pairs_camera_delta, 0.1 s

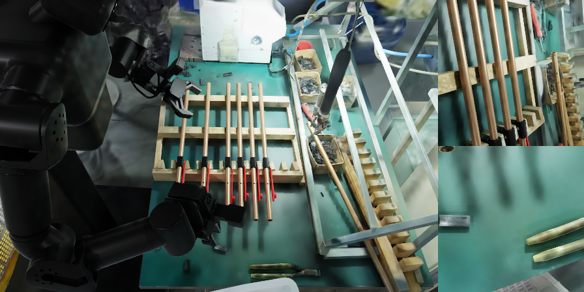R -16 256 1005, 25 64 73, -30 77 -56, 31. L -69 -137 1217, 81 47 34, -22 79 -58, 107. Camera 1039, 0 -60 -80

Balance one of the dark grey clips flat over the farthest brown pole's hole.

R: position x=+3 y=+4 z=+3 rotation rx=-0.2 ry=+0.0 rz=+0.2 grip=-1
